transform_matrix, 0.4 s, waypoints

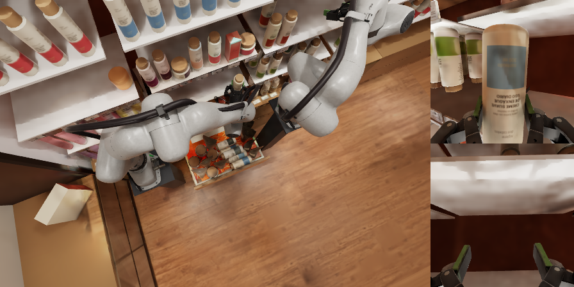R 246 -680 393, 85 0 -53, -1 100 -1, 91. L 201 -202 128, 86 -49 -17, 50 87 0, 58. Camera -318 148 1120, 23 -9 -97, -38 -92 -1
right matrix: -0.529 -0.008 0.848 0.246 -0.015 1.000 0.001 -0.680 -0.848 -0.012 -0.529 0.393; gripper: 0.091
left matrix: -0.147 0.495 0.856 0.201 0.081 0.869 -0.488 -0.202 -0.986 -0.003 -0.167 0.128; gripper: 0.058

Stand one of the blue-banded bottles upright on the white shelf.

left matrix: -0.238 0.486 0.841 0.263 0.070 0.872 -0.484 -0.242 -0.969 -0.057 -0.241 0.119; gripper: 0.020
